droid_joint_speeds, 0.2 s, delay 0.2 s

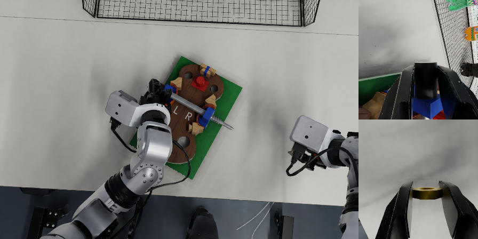R joints -68 -67 76 43 42 -6 70, 316 -240 52, 13 49 -86, 97 -25 1, 28. L joints -36 -3 -24 1 -62 -26 77, 369 72 80, 77 24 -59, 64 -22 74, 22. Camera 144 -33 823, 22 5 -97, 21 -98 0

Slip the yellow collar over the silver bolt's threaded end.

[-0.30, -0.03, -0.03, -0.78, 0.16, 0.80, -0.36, 0.80, 0.00, 0.00, 0.00, 0.00, 0.00, 0.00, 0.00, 0.87]
